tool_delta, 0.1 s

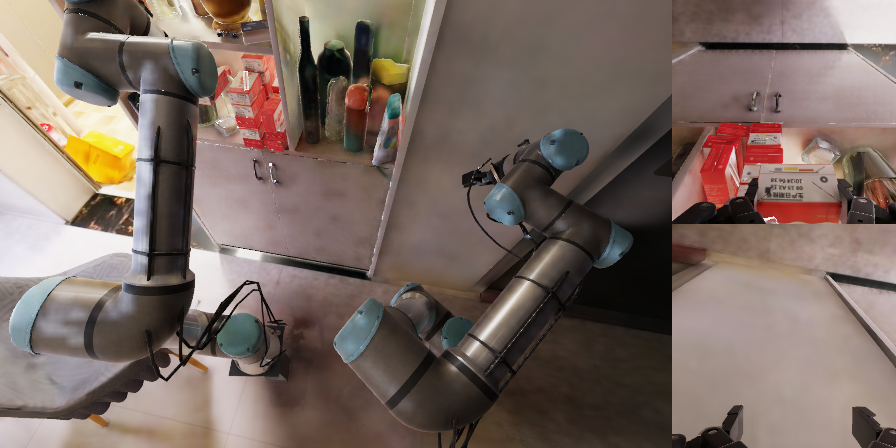R 419 624 559, 0 87 50, -100 -2 3, 87. L -331 411 661, 9 87 49, -98 0 18, 61. Camera 1056, 1 83 56, 100 -1 0

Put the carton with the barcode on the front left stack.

R500500500500500500501 L487469506500499500460
